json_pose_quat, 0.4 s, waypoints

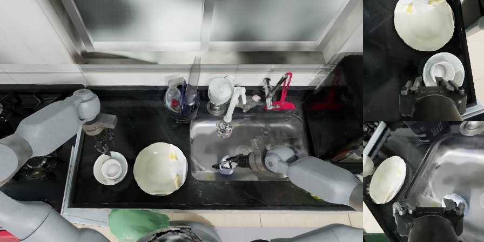R 367 -165 48, 17 60 -78, 47 -75 -47, 88. L 395 290 115, -19 -8 -98, -97 16 18, 38. Camera 69 -18 1132, 42 2 -91, 1 -100 -1
{"right": {"position": [0.367, -0.165, 0.048], "rotation": [0.290, -0.922, -0.204, -0.157], "gripper": 0.088}, "left": {"position": [0.395, 0.290, 0.115], "rotation": [0.100, 0.649, -0.753, -0.030], "gripper": 0.038}}

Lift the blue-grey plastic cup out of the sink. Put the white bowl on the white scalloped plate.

{"right": {"position": [0.360, -0.235, 0.035], "rotation": [0.077, -0.919, -0.318, -0.219]}, "left": {"position": [0.412, 0.286, 0.117], "rotation": [0.102, 0.633, -0.765, -0.055], "gripper": 0.024}}
